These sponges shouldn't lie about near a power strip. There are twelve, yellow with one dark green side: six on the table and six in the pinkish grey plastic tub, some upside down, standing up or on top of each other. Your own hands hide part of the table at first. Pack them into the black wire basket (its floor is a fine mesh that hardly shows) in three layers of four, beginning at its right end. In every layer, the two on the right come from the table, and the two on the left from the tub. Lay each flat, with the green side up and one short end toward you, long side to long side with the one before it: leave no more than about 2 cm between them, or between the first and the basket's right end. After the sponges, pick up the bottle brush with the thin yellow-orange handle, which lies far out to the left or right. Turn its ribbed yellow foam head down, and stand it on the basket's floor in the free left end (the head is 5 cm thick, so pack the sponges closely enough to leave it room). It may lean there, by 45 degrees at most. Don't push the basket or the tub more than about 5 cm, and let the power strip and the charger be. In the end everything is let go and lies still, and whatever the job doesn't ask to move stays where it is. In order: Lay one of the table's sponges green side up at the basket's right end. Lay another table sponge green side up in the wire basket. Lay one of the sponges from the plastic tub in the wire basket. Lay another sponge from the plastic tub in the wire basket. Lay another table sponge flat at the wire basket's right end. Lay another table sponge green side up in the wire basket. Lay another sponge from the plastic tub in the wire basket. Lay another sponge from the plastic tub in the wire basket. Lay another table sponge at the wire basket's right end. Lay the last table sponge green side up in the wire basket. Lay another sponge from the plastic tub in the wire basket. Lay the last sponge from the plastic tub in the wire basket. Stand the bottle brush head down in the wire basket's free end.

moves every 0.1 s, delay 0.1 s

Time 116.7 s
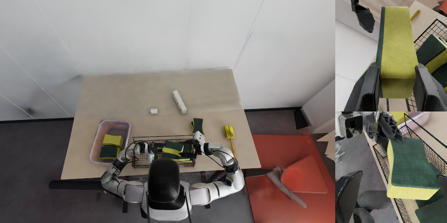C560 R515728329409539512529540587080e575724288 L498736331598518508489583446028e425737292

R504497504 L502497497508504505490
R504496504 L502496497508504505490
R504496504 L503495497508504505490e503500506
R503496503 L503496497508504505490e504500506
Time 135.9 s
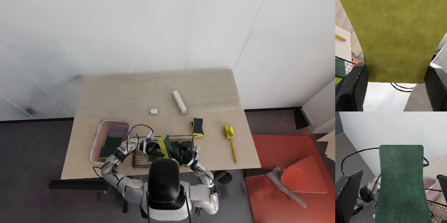C560 R502720328421467552528556578080e552756267 L497731324596489473472443423051e426729301

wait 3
R495500503499498498500
R491500506498497497500
R485499509498497498500
R484498509
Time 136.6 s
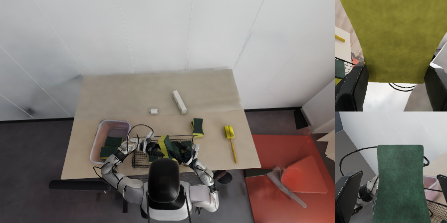C560 R501720330419469551527557578080e552756269 L497731324596489473472443423051e426729301

R485498508
R491499505
R493499504
R493498504
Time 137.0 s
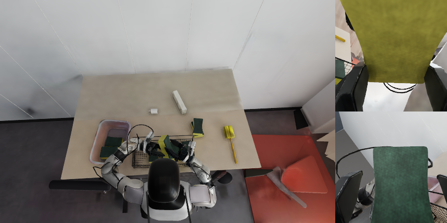C560 R496719332419470550527558577080e550757274 L497731324596489473472443423051e426729301

R492497505
R492497505
R492497504
R492497504
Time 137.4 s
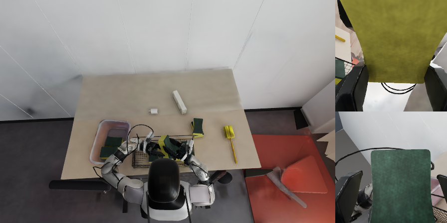C560 R494718334419470550526558577080e549758277 L497731324596489473472443423051e426729301

R494498503
R496498502501500499460
R498499501501500499460
R498498501501499500469
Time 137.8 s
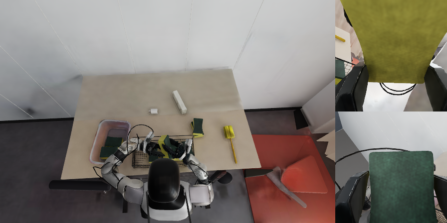C560 R493718335419471551527558577058e548758278 L497731324596489473472443423051e426729301

R498498500501499500483
R498498500501499500483
R499498499501500500483
hold
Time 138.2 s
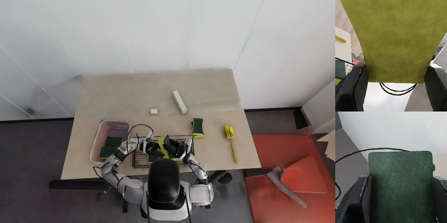C560 R492718335419471550527558577052e548758279 L497731324596489474472443422051e426729301

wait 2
L500500499500500500522
L500500499500500500522
L500500500500500500514
hold
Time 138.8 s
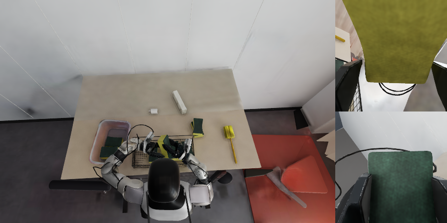C560 R492718335418471550527557578052e548758279 L497731324596489473472443423071e426729301

hold
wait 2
R506503497500500499490 L493501502
R511505494499499497490 L486501504
R513509494497500492490 L475504507501498502500
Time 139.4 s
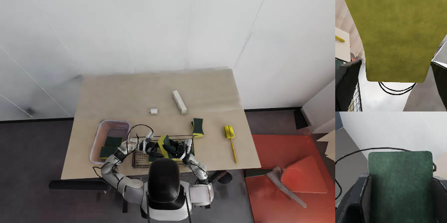C560 R494719334418472550528557577052e550757279 L495731324596488473471443423071e425728300

R511510495496501488490 L467507509502496503500
R505511502494503485490 L465513509506493507500
R499512507493504484490 L468516508509490511500
R494513510493504483490 L473519506512489514505
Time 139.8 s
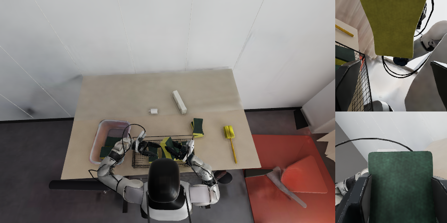C560 R496722333416486552537556574052e555754279 L485734327598495479479444420071e422725297

R491516511493505482490 L477519505513490515505
R488519512492506481490 L479519504513492516508
R487522514492508481490 L478519505514492517506
R487525513492509481490 L475520505514493518500
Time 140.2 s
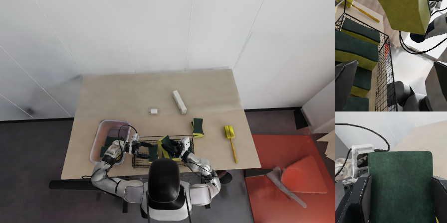C560 R492726337419507558553550569052e556751289 L476741328598515491500453412079e419721290

R486527512493510481490 L473519505514494518500
R486529510493511481490 L469518506514495519500
R486530509494512482490 L466517506513496519500
R489531508496513482490 L461515507513496520500
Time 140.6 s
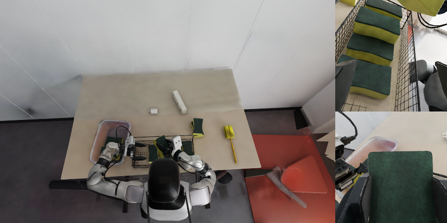C560 R485735340431531565572540557052e549749299 L465749330592539503515471406081e417715285

R491531507498514483490 L458514507512496521500
R496521506500510488490 L471509505509498514500
R499518505501510490490 L470507506508499514500
R501519506502511490490 L464507507508499516500
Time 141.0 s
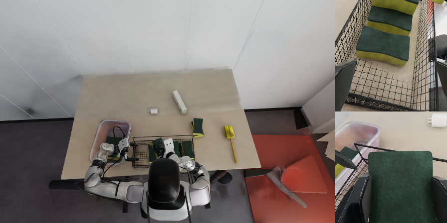C560 R482743341445542572583529547051e542751300 L454753331583554511522485404081e416711283

R500515505502509492490 L468506505506498514500
R503515505503509492490 L466506505506498514500
R503515504503510492490 L461506506507498516500
R502512504502509494490 L466505505506499515500
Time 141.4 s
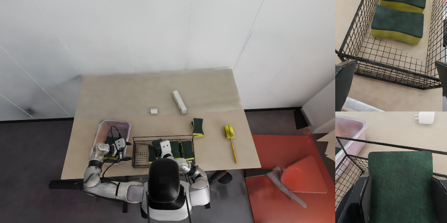C560 R482748342455544577589521541051e539752299 L445754333575565516524495403081e417709282

R502506503502506496490 L464503503505499515500
R503503503501503498490 L459502502505499517500
R503501502 L465501502504499514500
R502501502e494504494 L467500501503499513500
